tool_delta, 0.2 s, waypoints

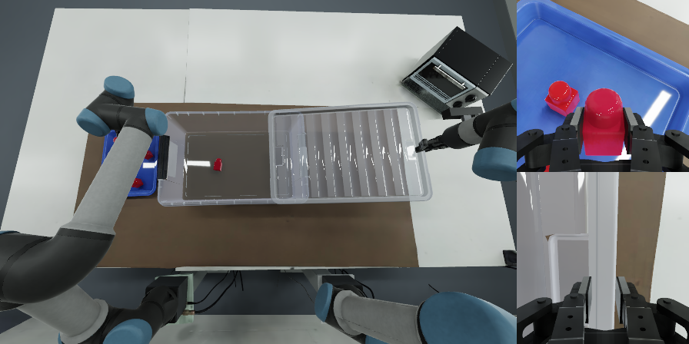R 630 622 198, 7 100 0, 100 -7 3, 20. L -569 741 267, -52 80 -31, -54 -2 84, 29. Camera 863, 2 99 17, 100 -2 0

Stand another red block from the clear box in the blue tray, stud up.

R500500500500500500481 L516537587504533499471
